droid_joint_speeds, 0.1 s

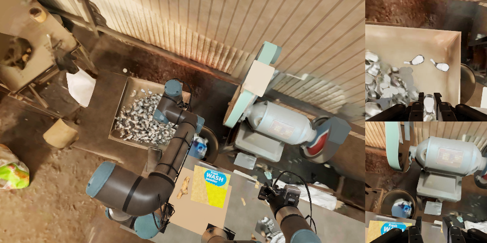R joints -68 -52 -114 -79 84 -170, 359 -210 390, 42 5 -91, 18 -98 3, 35. L joints 89 -67 100 -124 -91 172, 597 297 71, 1 -2 -100, 13 -99 3, 18. Camera 301 143 1234, 20 7 -98, 38 -92 1

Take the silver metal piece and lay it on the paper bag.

[0.11, -0.11, -0.17, 0.04, 0.31, -0.96, 0.62, 0.03, -0.55, 0.64, -0.20, -0.26, -1.26, 1.00]
